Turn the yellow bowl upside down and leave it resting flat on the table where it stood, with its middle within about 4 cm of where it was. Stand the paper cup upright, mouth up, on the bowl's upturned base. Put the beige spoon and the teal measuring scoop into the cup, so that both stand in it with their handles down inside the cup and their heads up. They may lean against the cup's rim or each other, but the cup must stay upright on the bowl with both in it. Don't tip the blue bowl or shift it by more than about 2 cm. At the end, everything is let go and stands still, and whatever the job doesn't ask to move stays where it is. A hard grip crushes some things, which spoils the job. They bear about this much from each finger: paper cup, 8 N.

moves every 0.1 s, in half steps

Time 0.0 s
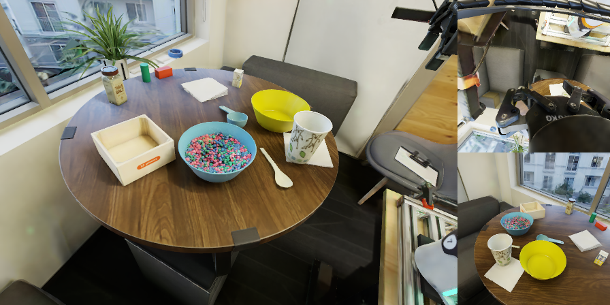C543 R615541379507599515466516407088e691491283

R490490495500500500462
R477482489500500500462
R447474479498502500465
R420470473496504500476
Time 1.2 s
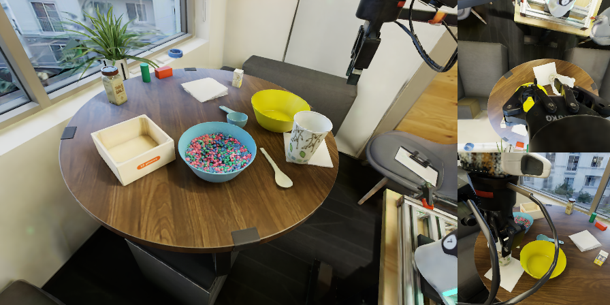C543 R575554377505599492464494407050e662479305

R392560637455486515500
R406558656457484517500
R420556665465488516500
R430552669469490516500
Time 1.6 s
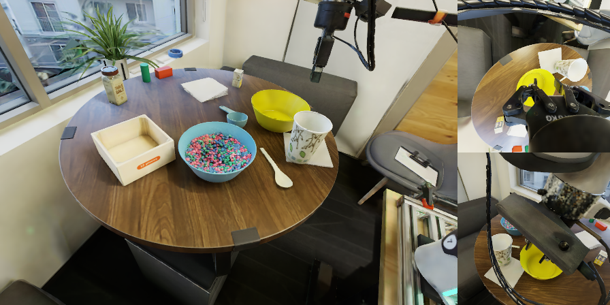C543 R563565397496596472470472409050e640482323

R440546660475492516500
R445540650479492513500
R455528619485494511500
R462516593489494509500
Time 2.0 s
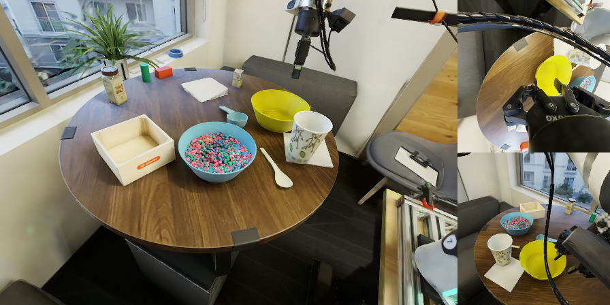C543 R558573416490592462473461412050e624493340

R471502556492494506500
R480490531496494504500
R487484517498496502500
R491480509
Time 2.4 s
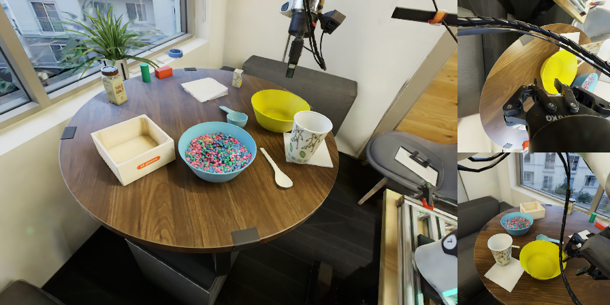C543 R555574421490592461474460412050e621497345

R492482506
R494486504
R496492506
R498498506
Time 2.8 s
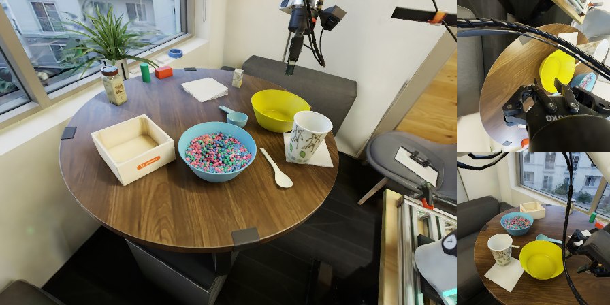C543 R555572421490591461475459412050e620498346

R498502504
hold
hold
hold
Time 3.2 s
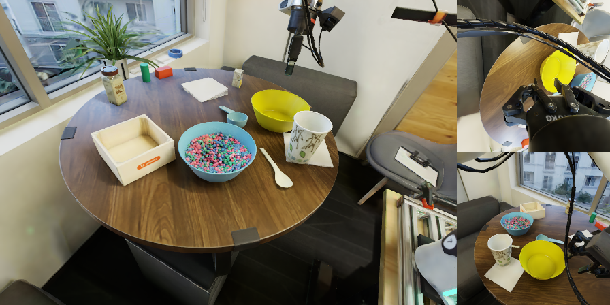C543 R554573422490591460475459412050e620499347

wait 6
R500508494
R499518490
R497540480
R494560474
R492576470
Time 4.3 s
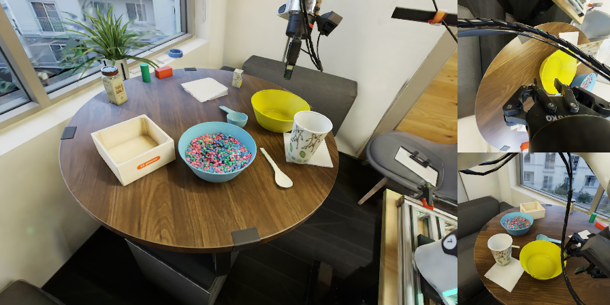C543 R554577420490591459475458413050e619499346

R492582466
R494570468
R496556472
R499532482
